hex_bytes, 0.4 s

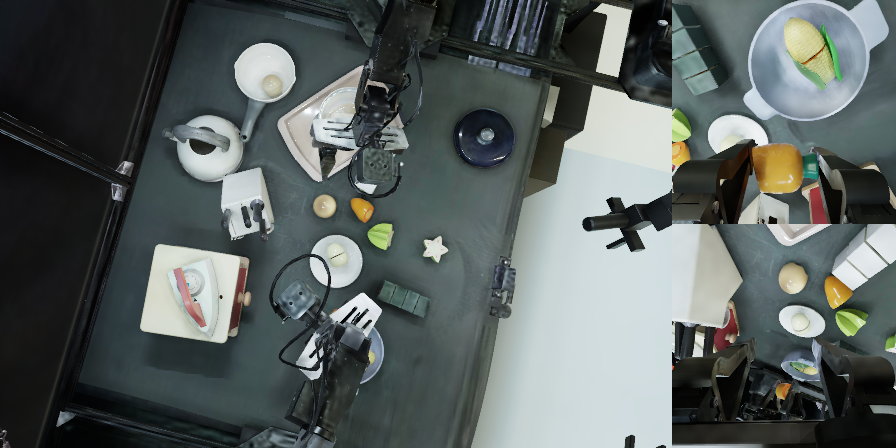R 8 931 177, -27 79 -56, 95 32 -1, 53. L 1 960 -73, -8 99 15, -68 5 -73, 47. Camera 1082, 0 99 10, 100 0 0

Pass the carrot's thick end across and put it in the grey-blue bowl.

83984B840954934B4815688E87A92D7CA86876FEF2
